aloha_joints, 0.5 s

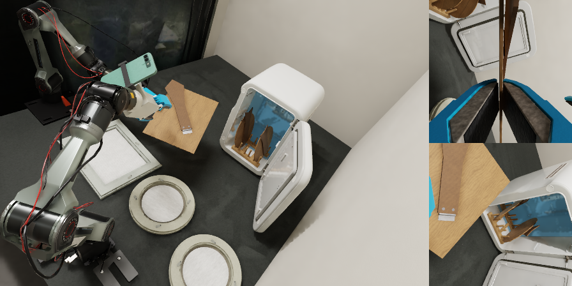R joints 32 57 -69 -5 53 91, 258 -130 319, 65 42 -63, 73 -15 66, 57. L joints 32 83 -37 27 -45 44, 321 -34 232, 53 -85 -1, -24 -16 96, 3. Camera -44 -707 863, 52 50 -69, 83 -50 27
[0.555, 1.451, -0.647, 0.464, -0.780, 0.766, 0.02, 0.555, 0.989, -1.207, -0.083, 0.930, 1.594, 0.36]

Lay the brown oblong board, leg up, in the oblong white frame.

[0.548, 1.446, -0.656, 0.452, -0.755, 0.964, 0.00, 0.672, 1.107, -1.308, -0.189, 0.988, 1.883, 0.38]
